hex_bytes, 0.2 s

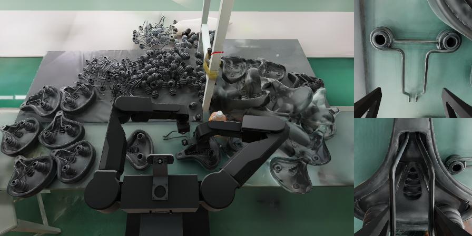R 141 1056 452, 2 100 -2, -22 2 98, 49. L 43 1078 580, 1 100 1, 18 1 -98, 73. Camera 1166, 1 86 51, 100 -1 0

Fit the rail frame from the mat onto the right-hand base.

7FB7F37FE7FE81980DAF480080080080080080042A
